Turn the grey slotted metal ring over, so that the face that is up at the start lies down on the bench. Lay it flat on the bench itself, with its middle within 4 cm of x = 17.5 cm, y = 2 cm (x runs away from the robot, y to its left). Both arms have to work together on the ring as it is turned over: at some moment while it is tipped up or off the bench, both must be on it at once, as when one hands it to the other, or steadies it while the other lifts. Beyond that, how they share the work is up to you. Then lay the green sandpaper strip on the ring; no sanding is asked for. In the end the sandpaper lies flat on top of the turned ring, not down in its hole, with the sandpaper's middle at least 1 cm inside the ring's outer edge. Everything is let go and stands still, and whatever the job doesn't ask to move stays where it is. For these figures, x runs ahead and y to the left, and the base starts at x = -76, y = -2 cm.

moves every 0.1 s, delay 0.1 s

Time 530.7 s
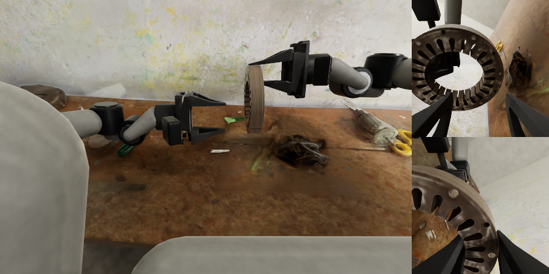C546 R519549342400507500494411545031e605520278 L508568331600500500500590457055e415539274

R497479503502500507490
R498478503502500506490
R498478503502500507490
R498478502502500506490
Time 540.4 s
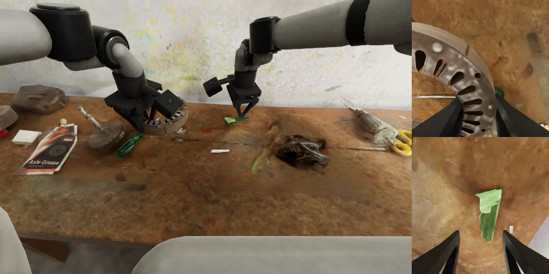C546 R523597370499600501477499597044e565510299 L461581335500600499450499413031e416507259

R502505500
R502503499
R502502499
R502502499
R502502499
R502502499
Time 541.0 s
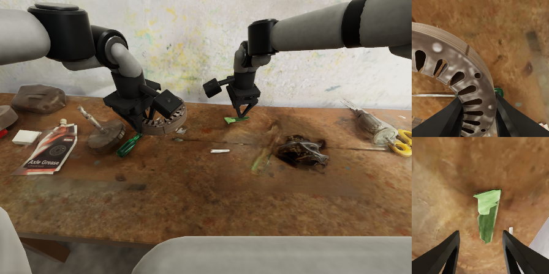C546 R523598370500600501478499598044e565511299 L461580335500600499450499413031e416507259

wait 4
R500502501
R499504502
R499506502
R498506502
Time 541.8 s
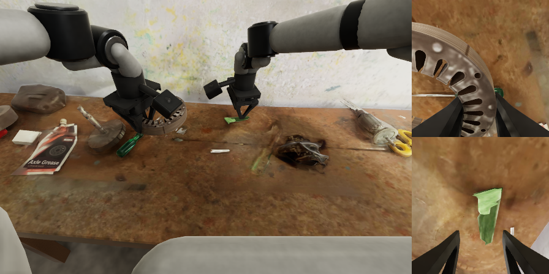C546 R524599371501600500478500598044e564512300 L461581335500600499450499413031e416507259

R498503502
R498503502501499500500
R498503503
R498505503
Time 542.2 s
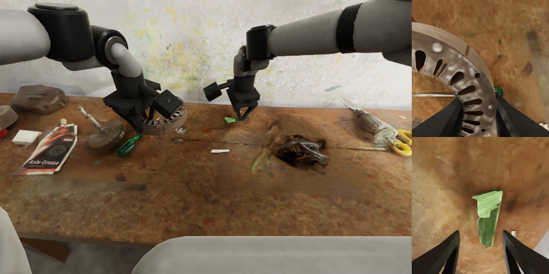C546 R523601371501600500478500598044e564513300 L461581335500600499451499413031e416507259

R498505503
R498503503
R497503502
R497504502
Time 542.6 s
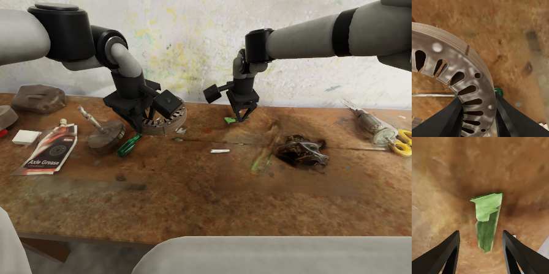C546 R523603371501600500478501598044e563514301 L461581335500600499451499413031e416507259

R498505502
R499505502
R499505502
R498505501
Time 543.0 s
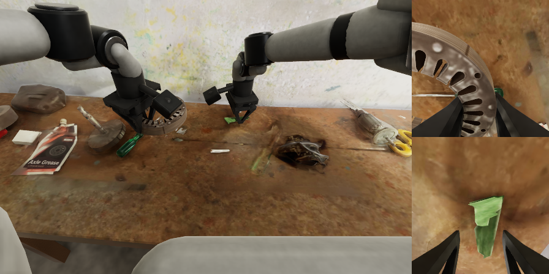C546 R523605371501600500478500598044e563515301 L461581335500600499451499413031e416507259

R498503501
R499503501
R499504502
R499504502
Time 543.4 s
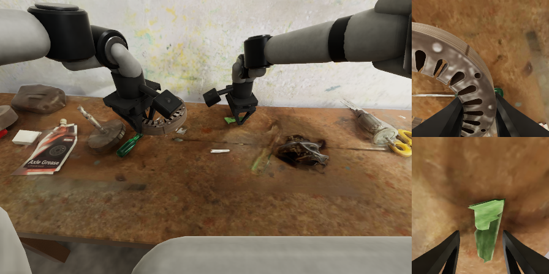C546 R523606371501600500478500598044e563516301 L461581335500600499451499413031e416507259

R500500500500500500500
hold
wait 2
R500500501500500500460
R500500500500500500460
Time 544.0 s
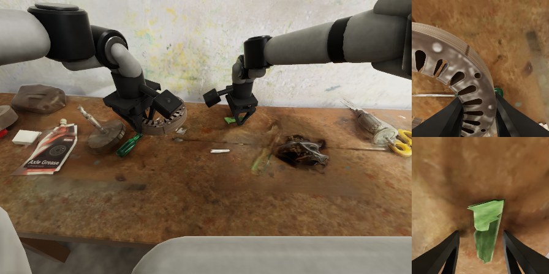C546 R523606371501600500478500598038e563516302 L461581335500600499451499413031e416507259

R500499501500500500468
R500498501500500500476
R500498501501500500476
R499499500501500500476
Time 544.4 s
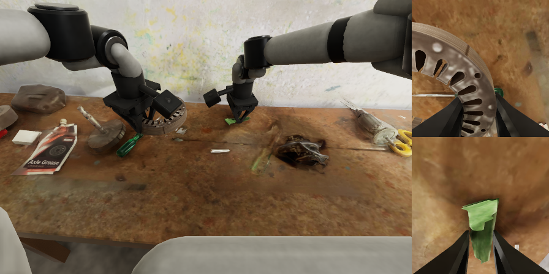C546 R523606371502600500478500598024e563516301 L461581335500600499451499413031e416507259

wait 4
R502488500
R505477500
R511466498
R518463496
R516470494
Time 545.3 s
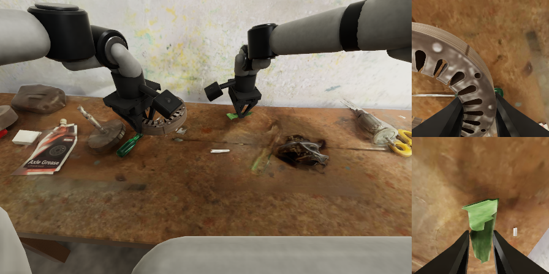C546 R525598370502600500477500597024e565511299 L461581335500600499451499413031e416507259

R520478488
R523483480499499501490
R523485481
R526487483 L507501502
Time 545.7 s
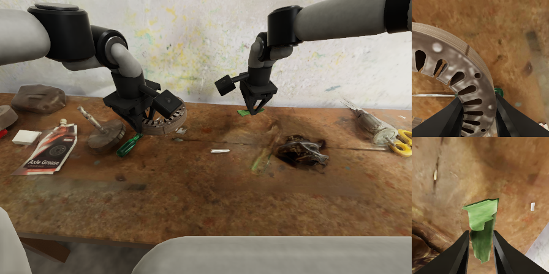C546 R532591363501600499477502597024e573503292 L461581335500600499451499413031e416507259

R525491478 L514502503
R526493475 L520503504
R518492486 L517502502
R517492487502499501490 L523503504
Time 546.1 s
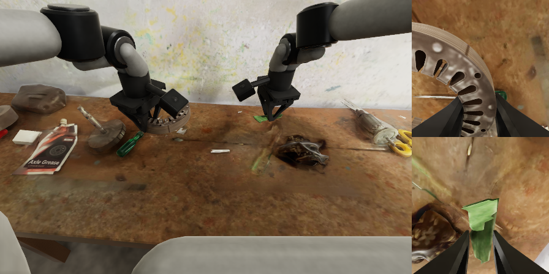C546 R542589354501600498477502597024e581498284 L464581337500600499452499412031e417508262

R520492481e521493477 L532504506
R525493474 L541505507
R521493487 L530503504500503499490
R520493487 L528503504
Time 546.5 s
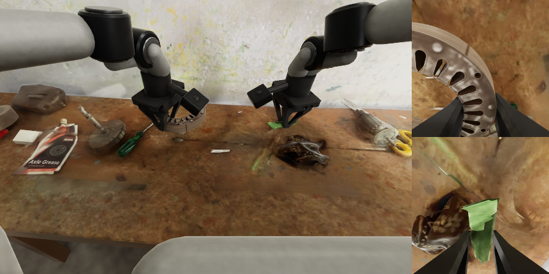C546 R550587345500600499476501597024e588495276 L475582339500600499452499412031e420510270

R520493481 L530504507
R525493475501498500490 L538505509
R520493488 L530504504
R518492487 L529504504e516502519
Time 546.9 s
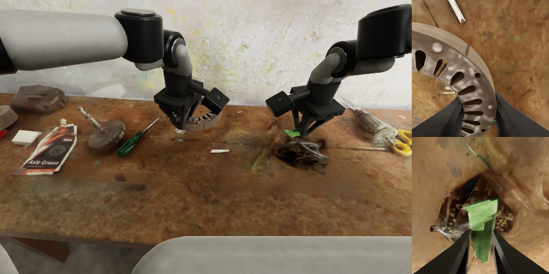C546 R558586337500600499475501597024e593493266 L485583341499600499452499412031e424512278

R520493480 L531504507e519503522
R525493474 L539504509
R519493487 L533500505501503498490
R517492486501499501490 L532500505501503499490
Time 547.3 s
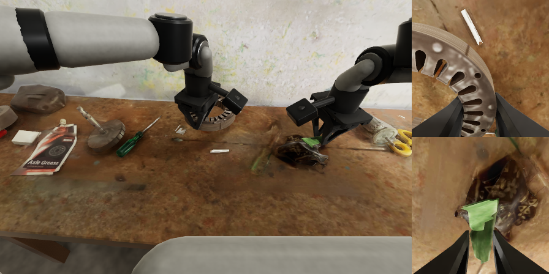C546 R566585329500600500475500597024e597491255 L495586343499600498452498412031e431514285

R521493480 L534501508
R527493473 L539502511
R519493485 L531501505501502498490
R506494496 L532501503500502498490
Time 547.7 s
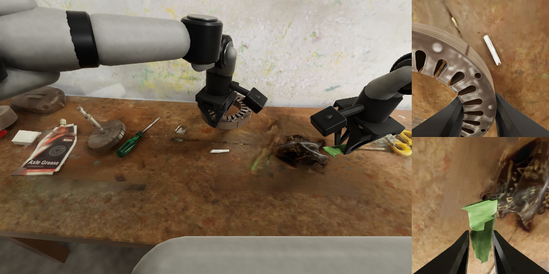C546 R574583320499600499475500597024e600492245 L506587346498600499452498412031e439516292

R501497501 L536503507e527503516
L542503510e534504518
L545505506501503499490
L545507505501503499490
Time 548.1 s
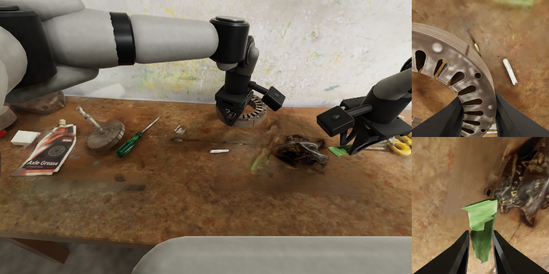C546 R575582320499600500475499597024e601492242 L517588350499600498453497412031e448518298

Re504504499 L535507504
Re504504499 L526514503
L522520503
R502501500 L515526502
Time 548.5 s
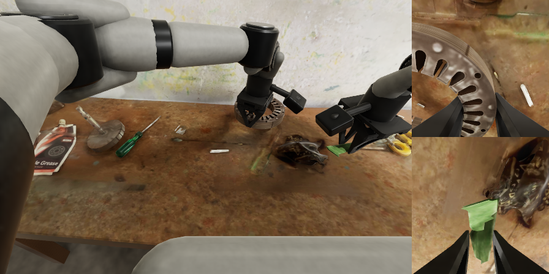C546 R574582320499600501473499596024e601493242 L529593352499600498452498412031e458522303

L511526498
L507522497
L507512500
L507509501
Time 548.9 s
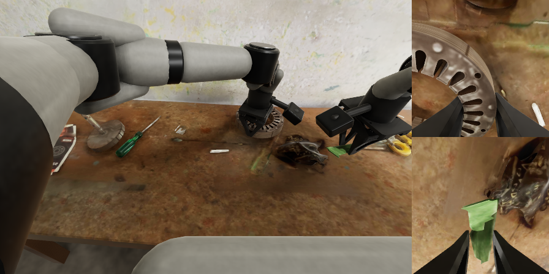C546 R574582320499600500473500596024e601493242 L530600352498600497452497412031e460526304

L507509500502502498490
L507511498
L506511497
L507509498
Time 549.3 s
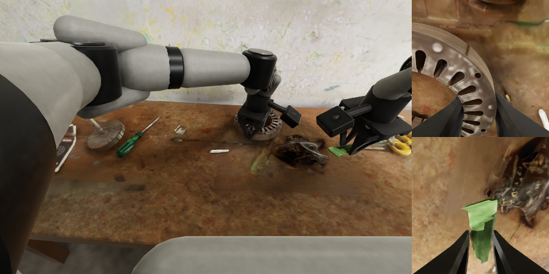C546 R575582320500600500473500596024e601493242 L530604352499600498453498412031e460528304

L507507500
L508507499
L507509497
L507509496
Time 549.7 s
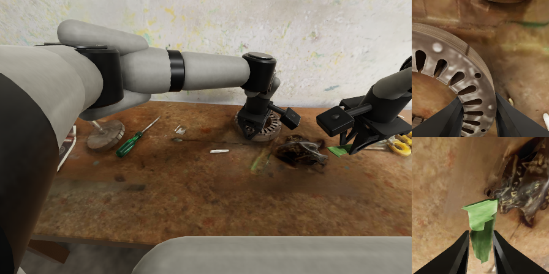C546 R575582320500600500473500596024e601493242 L530605353499600499453499412031e460529304

L506509495
L506508495
L506508494
L506507494
L505507494
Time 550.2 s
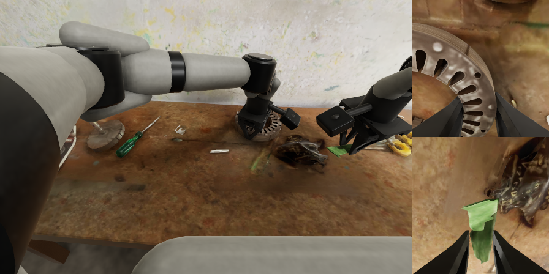C546 R575582320500600500473500596024e601493242 L531605353499600500453500412031e461530305

L504506494
L503506495
L503505496
L502504496
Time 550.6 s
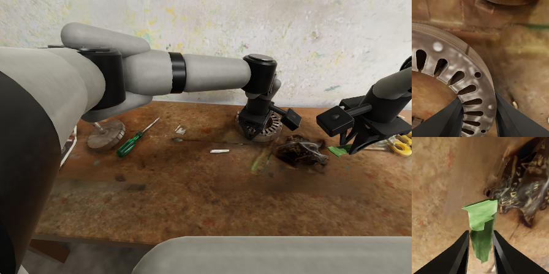C546 R574582320500600500473500596024e601493242 L531605353500600500452500412031e461530305

L501503497
L500504497
L500504497
L500503497499500500526
L500503497499500500526
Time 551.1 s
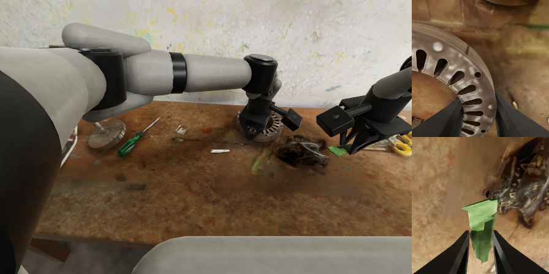C546 R575582320500600500473500596024e601493242 L532605353500600501451500413031e461530305

L500504497499500500523
L497502498499499501505
L496502498
L497502499
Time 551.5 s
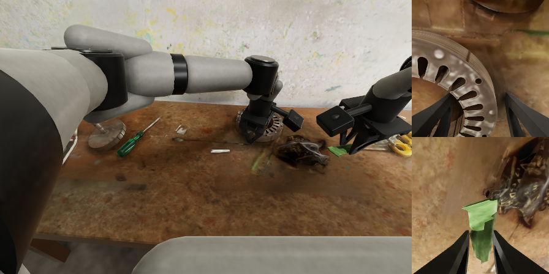C546 R575582320500600500473500596024e601493242 L533606353501600501451501413054e461530305

L497501499
L497492499
L498483499
L496470498
L492461500
L493467503
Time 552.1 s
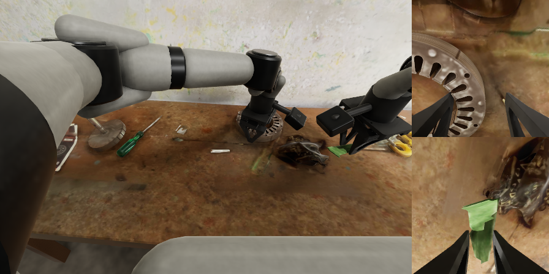C546 R575582320500600500473500596024e601493242 L532600350500600499450499413054e460527304

L484475498501499500535
L475479490500499500535
L474481492500499500522
L471485493501498500505
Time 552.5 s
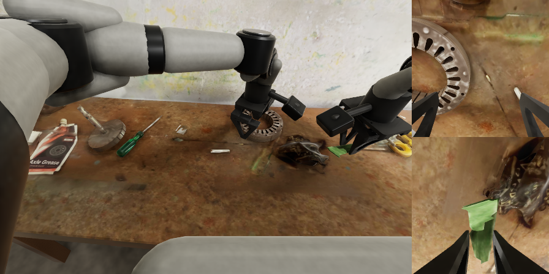C546 R575582320500600500473500596024e601493242 L524591347500600500450500413088e451520300

L470487487
L466487486
R495502505 L465486489
R491503510 L466486489
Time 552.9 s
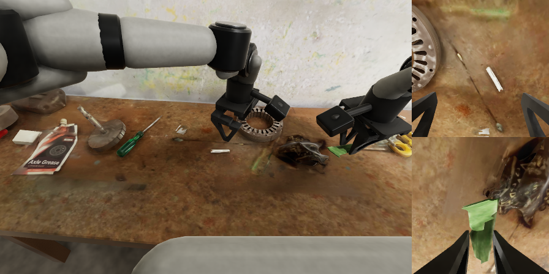C546 R575582320500600500474500597024e601493243 L514588341500600498450499413089e442516294

R487503512 L467486488
R481504518 L467487488
R477506523 L466487488
R474507525 L467487488
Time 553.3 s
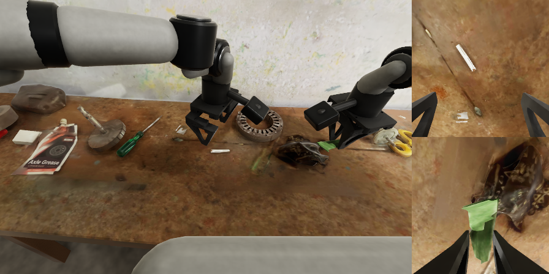C546 R570583326500600500474500597024e600493250 L501584335499600499450498413089e432510284

R474508523 L467486488
R475508524 L467486487
R474508524 L467486487
R473508525 L480490494
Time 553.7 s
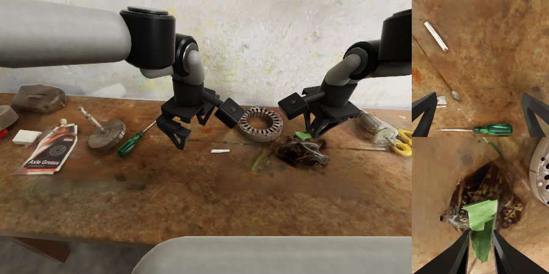C546 R561585335500600500474500597024e596493263 L488580328499600499450498413089e424506272

R471509525 L492494501
R474508523 L501496503
R474509522 L502497502e504493498
R475509523 L502497502e505493498
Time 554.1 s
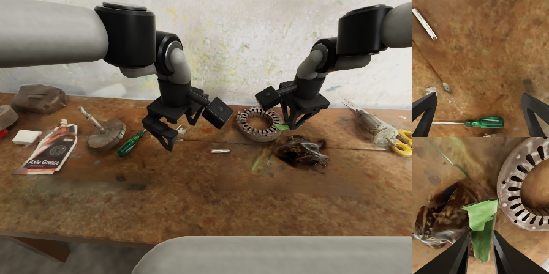C546 R551587345500600500474500597024e590496275 L484579326499600499451498413089e422504266

R477509518 L501495505
R482513512e493515519 L501495505
R487516509e495515516 L500498503
R492515506 L500499502
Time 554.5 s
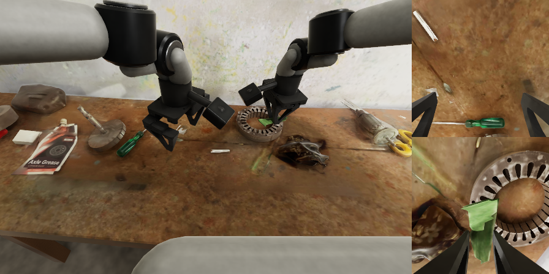C546 R544591353499600501474499597024e586501283 L484579327500600499451499413089e422503266

R495513503
R498512502
R499512502
R499510501
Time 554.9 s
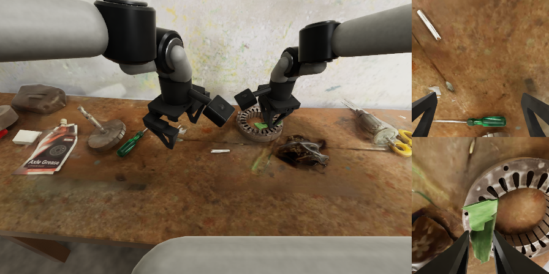C546 R542595354499600500474500597024e585504286 L485578327500600500451500413089e423502266

R499508501
R500508500
R500506500 Le503495499
R500507500 Le504495499
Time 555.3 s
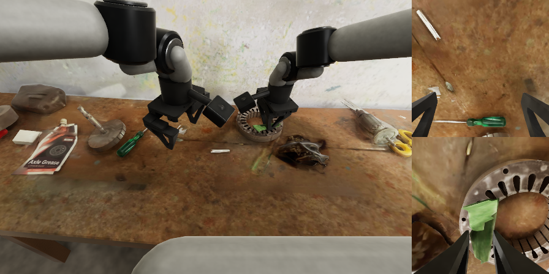C546 R542598354499600500474500597024e585505287 L485578327500600500451500413089e423502266

R500507500
R500508500
R500506500
R500504500
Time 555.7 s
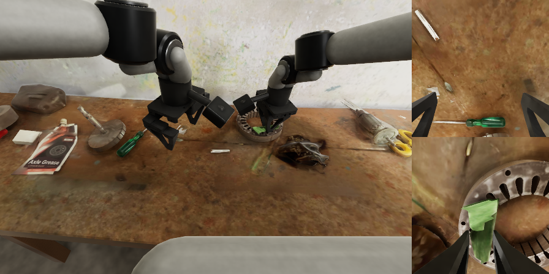C546 R542599354499600500474500597024e585506288 L484578327500600500451500413089e423501266

R500502500
R501502500
hold
hold
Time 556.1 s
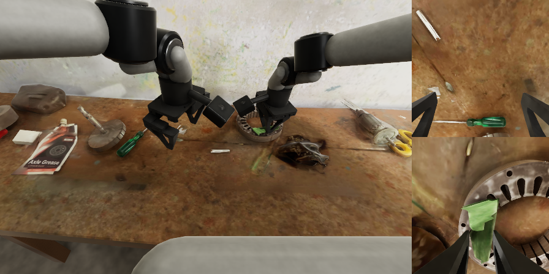C546 R542600354499600500474500597024e585506288 L485578327500600500451500413089e423501266

hold
R500500501500500500518
R500500501500500500518
R500500500500499500516
hold
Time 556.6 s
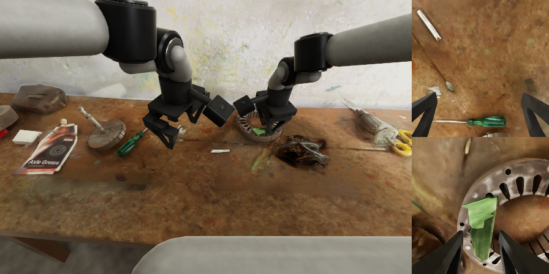C546 R542600354500600500474500597038e585506288 L485578327500600500451500413089e424501266

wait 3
R500494499
R500487500
R502475496
R505465492
